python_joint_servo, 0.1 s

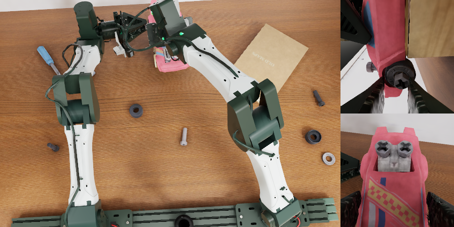R joints 29 134 117 -31 15 16, 556 16 144, 70 9 -71, 13 -99 0, 87. L joints 1 165 130 22 84 106, 605 97 104, 13 -99 -2, 6 3 -100, 33. Camera 16 28 886, 33 -1 -94, -5 -100 -1
right.servo_j([0.506, 2.343, 2.039, -0.534, 0.260, 0.283])
right.gripper.move(0.087)
left.servo_j([0.023, 2.877, 2.272, 0.379, 1.464, 1.851])
left.gripper.move(0.033)

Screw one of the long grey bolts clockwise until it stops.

right.servo_j([0.507, 2.354, 2.052, -0.551, 0.261, 0.279])
right.gripper.move(0.074)
left.servo_j([0.037, 2.894, 2.281, 0.392, 1.463, 1.216])
left.gripper.move(0.034)
